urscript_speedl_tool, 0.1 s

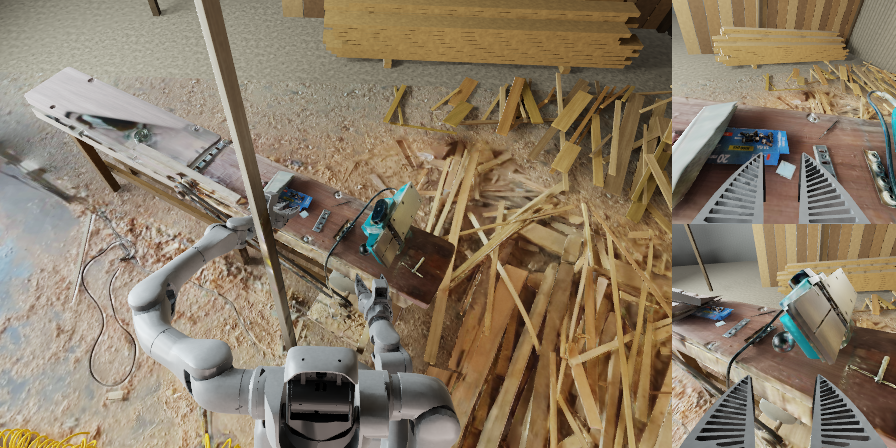R 134 1236 601, -5 52 85, 100 7 1, 73. L -147 1240 901, 42 57 71, 89 -11 -44, 41. Camera 1346, 1 83 55, 100 -2 0

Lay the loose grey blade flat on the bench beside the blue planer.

speedl(in_tool([0.028, -0.081, 0.108, -0.11, -0.07, 0.03]), a=5) # right
rq_move(122) # right
speedl(in_tool([-0.005, -0.104, -0.088, 0.01, 0.14, 0.19]), a=5) # left
rq_move(166) # left
